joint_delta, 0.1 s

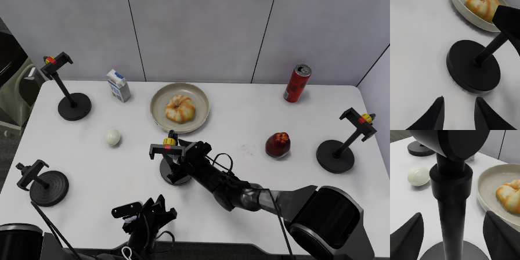R joints 48 115 -53 5 -36 -4, 348 73 125, 66 68 -33, 72 -70 0, 51. L joints -81 95 -21 -89 -57 -4, 210 114 89, 83 -8 -54, 18 -89 42, 25. Camera -9 -4 846, 51 2 -86, 4 -100 -1

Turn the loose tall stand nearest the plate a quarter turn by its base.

R500500542501511501501 L510506504518504488499
